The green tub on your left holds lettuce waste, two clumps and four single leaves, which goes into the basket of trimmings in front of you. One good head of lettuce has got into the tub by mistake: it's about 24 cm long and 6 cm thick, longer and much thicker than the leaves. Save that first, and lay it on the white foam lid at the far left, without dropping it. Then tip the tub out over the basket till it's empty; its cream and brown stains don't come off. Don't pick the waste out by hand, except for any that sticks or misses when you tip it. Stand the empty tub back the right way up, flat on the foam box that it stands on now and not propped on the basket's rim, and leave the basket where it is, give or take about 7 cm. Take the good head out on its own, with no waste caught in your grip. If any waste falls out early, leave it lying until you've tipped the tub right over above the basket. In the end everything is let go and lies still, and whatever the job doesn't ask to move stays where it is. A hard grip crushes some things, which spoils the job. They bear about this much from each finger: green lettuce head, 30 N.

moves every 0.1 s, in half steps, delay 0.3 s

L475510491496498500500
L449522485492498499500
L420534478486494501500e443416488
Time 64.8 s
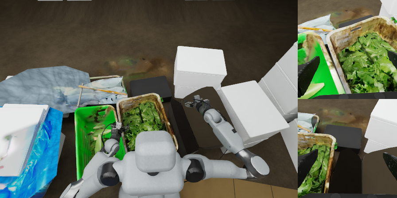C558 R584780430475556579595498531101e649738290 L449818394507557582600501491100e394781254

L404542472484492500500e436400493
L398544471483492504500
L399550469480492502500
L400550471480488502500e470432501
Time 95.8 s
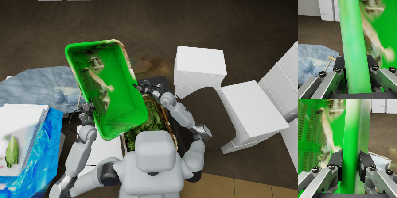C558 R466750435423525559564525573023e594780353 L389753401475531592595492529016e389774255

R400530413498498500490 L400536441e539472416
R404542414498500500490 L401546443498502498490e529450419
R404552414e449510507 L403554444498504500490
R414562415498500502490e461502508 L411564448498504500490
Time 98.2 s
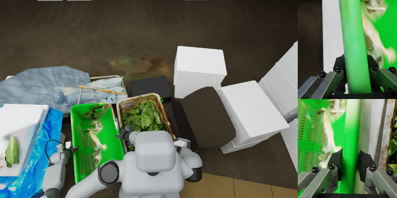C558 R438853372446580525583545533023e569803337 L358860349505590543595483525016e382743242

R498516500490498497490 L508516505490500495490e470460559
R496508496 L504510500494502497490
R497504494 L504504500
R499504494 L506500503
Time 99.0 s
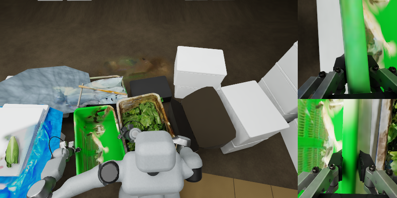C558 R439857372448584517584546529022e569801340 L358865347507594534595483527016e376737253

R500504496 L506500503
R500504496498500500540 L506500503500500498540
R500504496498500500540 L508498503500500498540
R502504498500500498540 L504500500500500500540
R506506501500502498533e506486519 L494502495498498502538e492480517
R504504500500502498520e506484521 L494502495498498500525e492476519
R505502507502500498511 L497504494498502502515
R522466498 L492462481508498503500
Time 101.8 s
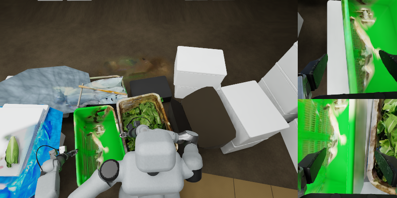C558 R453831367448584517584546528079e581793347 L357835336502585552595482526079e393727225

hold
hold
hold
hold
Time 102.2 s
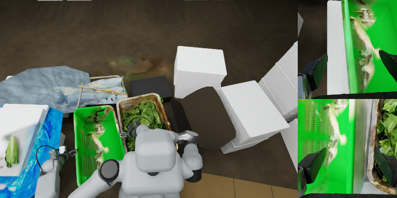C558 R453831367448584517584546528079e581793347 L357835336502585552595482526079e393727225

hold
hold
hold
hold
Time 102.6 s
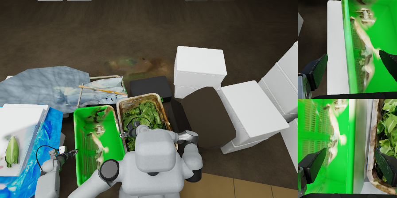C558 R453831367448584517584546528079e581793347 L357835336502585552595482526079e393727225

done
